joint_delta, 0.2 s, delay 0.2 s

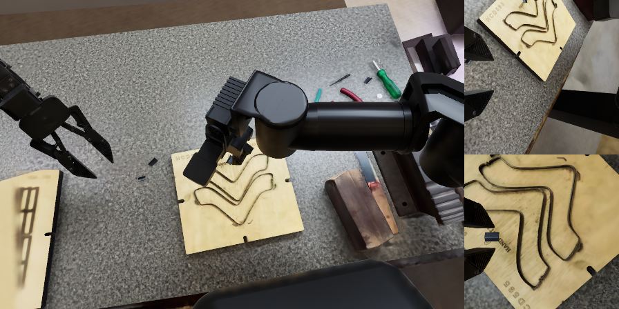R joints -76 -22 92 -102 16 26 84, 388 20 58, -1 0 -100, 58 82 0, 26. L joints -88 58 -108 -66 48 -44 -102, 360 290 158, -53 -48 -70, -67 74 0, 39. Camera 154 36 779, 31 -3 -95, -9 -100 0

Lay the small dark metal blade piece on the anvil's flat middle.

R508501510514504491484501 L499500500501500499499501
